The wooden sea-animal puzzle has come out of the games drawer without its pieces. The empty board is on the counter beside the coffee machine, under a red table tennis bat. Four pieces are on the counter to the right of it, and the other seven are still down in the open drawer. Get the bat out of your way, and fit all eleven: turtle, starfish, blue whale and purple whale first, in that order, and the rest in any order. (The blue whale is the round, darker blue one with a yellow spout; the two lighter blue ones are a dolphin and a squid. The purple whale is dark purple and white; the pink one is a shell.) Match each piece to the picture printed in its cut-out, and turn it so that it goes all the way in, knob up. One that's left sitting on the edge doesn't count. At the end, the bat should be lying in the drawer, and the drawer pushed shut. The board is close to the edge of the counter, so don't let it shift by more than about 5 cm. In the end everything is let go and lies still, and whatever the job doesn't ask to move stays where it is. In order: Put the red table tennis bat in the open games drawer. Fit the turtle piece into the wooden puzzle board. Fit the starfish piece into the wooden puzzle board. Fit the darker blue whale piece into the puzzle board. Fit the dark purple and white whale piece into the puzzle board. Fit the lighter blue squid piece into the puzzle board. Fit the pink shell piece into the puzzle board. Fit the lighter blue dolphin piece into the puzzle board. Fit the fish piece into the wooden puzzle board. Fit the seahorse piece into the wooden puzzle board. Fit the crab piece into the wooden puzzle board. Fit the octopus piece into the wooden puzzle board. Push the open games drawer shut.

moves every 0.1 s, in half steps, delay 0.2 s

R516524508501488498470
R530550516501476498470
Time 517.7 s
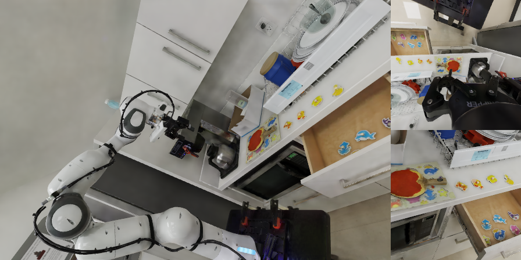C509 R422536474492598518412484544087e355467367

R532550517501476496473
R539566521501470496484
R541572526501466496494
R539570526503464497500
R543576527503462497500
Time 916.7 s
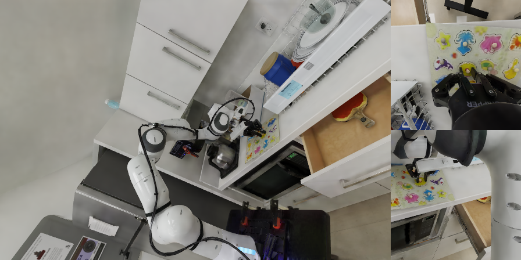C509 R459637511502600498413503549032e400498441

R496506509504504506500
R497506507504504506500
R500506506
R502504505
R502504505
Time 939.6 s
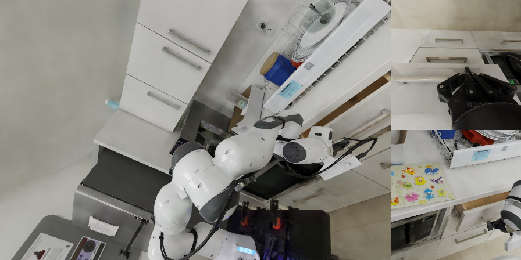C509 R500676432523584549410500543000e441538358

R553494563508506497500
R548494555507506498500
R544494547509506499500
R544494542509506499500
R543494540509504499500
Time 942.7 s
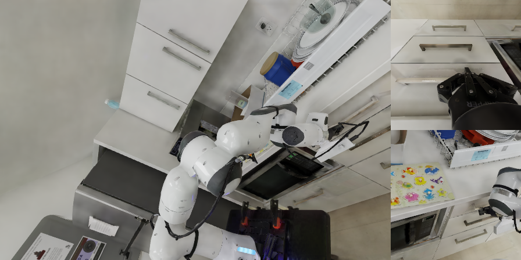C509 R510677448525583550411500546002e445540372

R442438428503498499540
R417420410501494498540
R411386425499492497540
R414360446497492497540
R420342474494490498536
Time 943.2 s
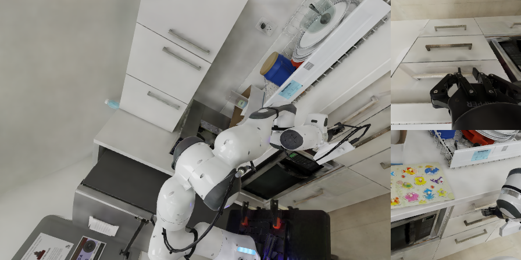C509 R507667439528580553413498549051e441534362

R424336490492490499527
R425336495491492501517
R427336496491494501507e414306534
R428340487492496503500
R427346478492498503500
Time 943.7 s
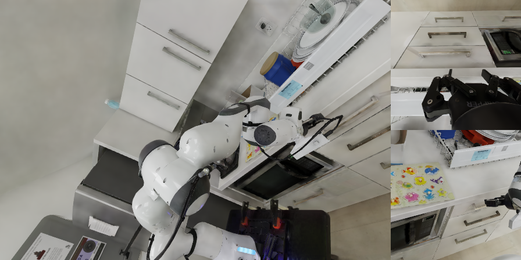C509 R503636443529577557411500546087e432512356

R430368469490500503500e373330557
R435388462488500504500
R440438456488500504500
R448478450488502504500e432436526
R455508449488502504500
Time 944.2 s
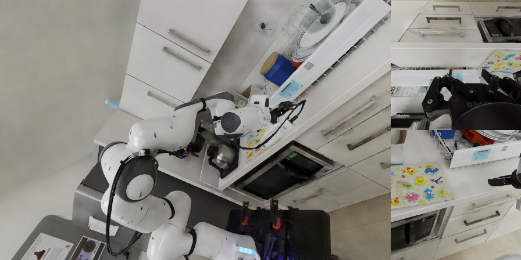C509 R499608448529575559410500544087e418487365

R462520453492502505500
R469522458494502504500
R473522460494502504500
R477516465495502502500
R484508479
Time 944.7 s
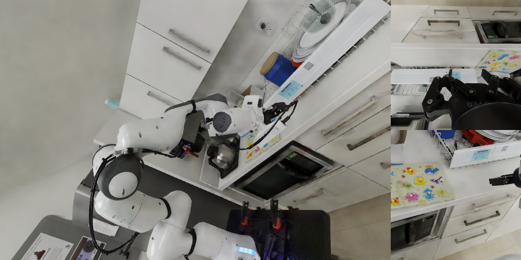C509 R495608445528577557411499545087e412481368

R493500491
hold
R503496503
R504498501
R504500501
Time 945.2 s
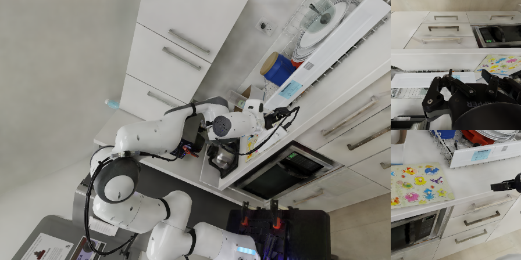C509 R493609442528579555411499546087e410481367

R504502501
R504502501
R504502501
R504502501
R504502501
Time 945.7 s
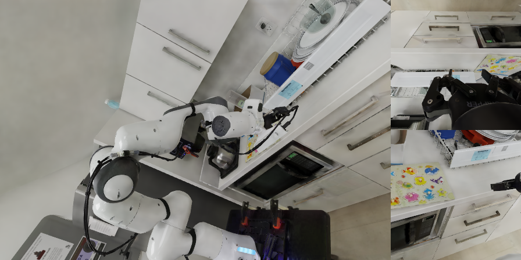C509 R493609442528579555411500545087e410480367

R504502501
R504502501
R504502501
R504502501
R504502501
R504502501
R503502503
R503502503
R503502503
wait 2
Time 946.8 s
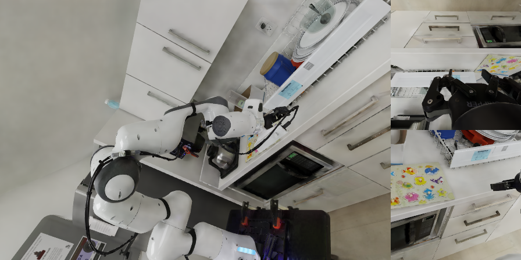C509 R493609442528579555411500545087e411481367

done
